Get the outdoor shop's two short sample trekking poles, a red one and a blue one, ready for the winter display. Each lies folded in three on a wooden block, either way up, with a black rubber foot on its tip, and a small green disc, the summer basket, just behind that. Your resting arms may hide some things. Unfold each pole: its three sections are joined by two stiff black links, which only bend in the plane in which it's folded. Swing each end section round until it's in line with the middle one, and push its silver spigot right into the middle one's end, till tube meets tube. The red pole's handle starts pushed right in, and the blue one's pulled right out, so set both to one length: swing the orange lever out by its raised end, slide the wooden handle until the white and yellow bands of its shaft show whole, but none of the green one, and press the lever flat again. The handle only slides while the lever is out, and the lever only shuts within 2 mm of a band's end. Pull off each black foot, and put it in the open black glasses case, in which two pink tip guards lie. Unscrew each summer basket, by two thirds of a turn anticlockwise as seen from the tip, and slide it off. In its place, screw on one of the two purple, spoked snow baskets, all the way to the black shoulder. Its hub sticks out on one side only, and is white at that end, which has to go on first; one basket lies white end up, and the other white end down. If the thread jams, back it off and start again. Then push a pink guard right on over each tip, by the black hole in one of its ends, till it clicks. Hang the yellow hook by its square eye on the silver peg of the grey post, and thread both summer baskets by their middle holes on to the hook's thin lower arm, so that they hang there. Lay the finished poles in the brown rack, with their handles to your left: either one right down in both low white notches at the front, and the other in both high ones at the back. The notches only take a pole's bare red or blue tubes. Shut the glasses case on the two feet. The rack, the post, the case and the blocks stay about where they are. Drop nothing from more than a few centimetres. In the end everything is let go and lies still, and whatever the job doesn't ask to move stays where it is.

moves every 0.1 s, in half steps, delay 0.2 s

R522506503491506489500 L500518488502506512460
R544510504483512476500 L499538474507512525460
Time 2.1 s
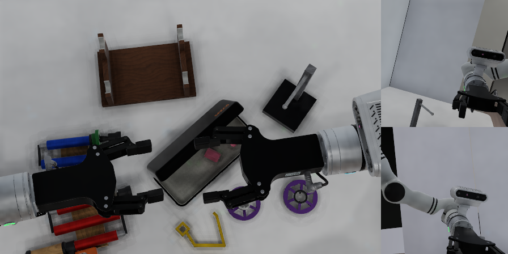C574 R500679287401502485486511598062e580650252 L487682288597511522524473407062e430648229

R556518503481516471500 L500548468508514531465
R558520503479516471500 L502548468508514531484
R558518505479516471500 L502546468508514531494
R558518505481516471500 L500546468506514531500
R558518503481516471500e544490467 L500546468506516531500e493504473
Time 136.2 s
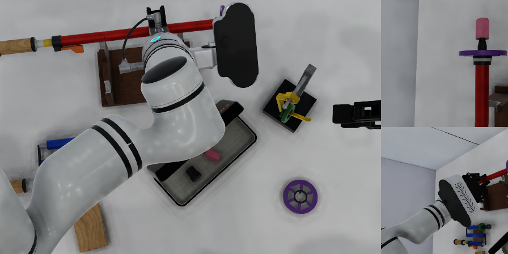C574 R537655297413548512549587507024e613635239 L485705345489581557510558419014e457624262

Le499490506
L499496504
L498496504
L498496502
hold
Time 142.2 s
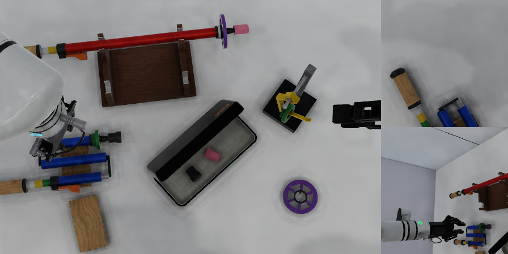C574 R537655297413548512549587507024e613635239 L450711304495600507529495596023e425623256

L488498480495460495500e487502490
L490498481495468495500e489502491
L490498485497474496500e489502493
L492500487497478496500e491500493
L495500491496484498500e494500497
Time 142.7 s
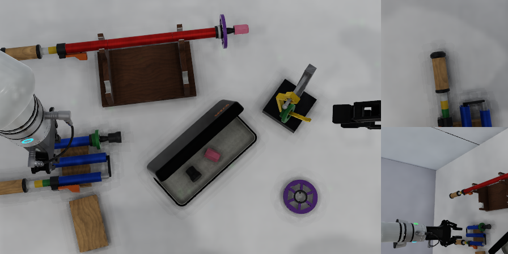C574 R537655297413548512549587507024e613635239 L448711300499600501496499600023e422624254

L497500496498490500500e498500500
Le500500500
hold
hold
hold
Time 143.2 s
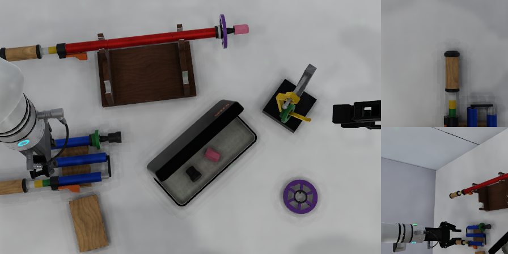C574 R537655297413548512549587507024e613635239 L447711299500600500488500599023e422624253

hold
L500522500
L500542500
L502548496
L504540499
L504532499
L504524499
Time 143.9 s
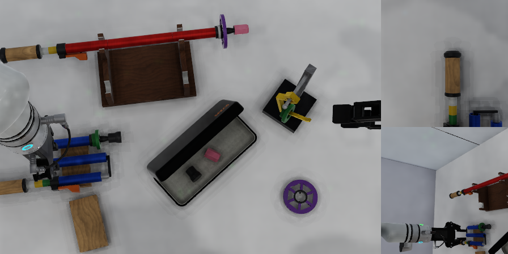C574 R537655297413548512549587507024e613635239 L446719299500600500488500599023e423626253

L504520499
L502518498
L502516498
L502516498
L502516498
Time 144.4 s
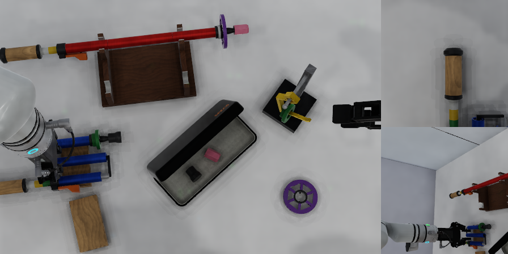C574 R537655297413548512549587507024e613635239 L447723299500600500488500599023e425628252

L502516498
L502510498
L504504499500502500478
L502502498500502500478
L504502499500500500486
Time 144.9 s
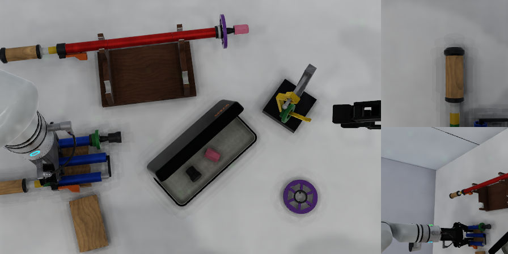C574 R537655297413548512549587507024e613635239 L447725299500600500488500599019e426629252

L504502499500500500487
L502502498500500498487
hold
hold
hold
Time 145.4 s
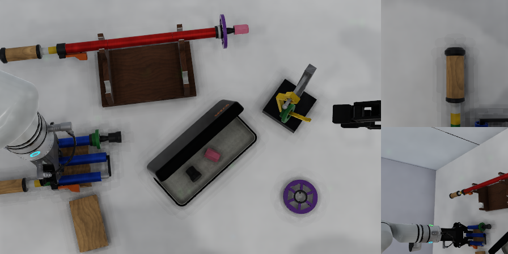C574 R537655297413548512549587507024e613635239 L447726299500600500488500599014e426629252

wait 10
R491502505 L502472498
R483504510 L504442499
R478504513500498500500 L499424504
R487502508 L495452505
R483502510 L505454509496486498490
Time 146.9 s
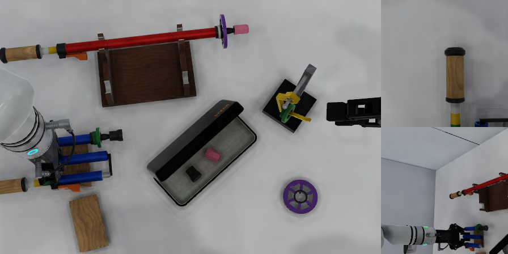C574 R535656298413548512549587508024e612636241 L448717298501600500488500599014e424627253

R476504515498498500500 L517440508493474493490
R478502511 L515448512497480494490
R476504515 L513462508495478491490
R470506516500498500500 L521466509493468489490
R465506520 L528464516493464489490
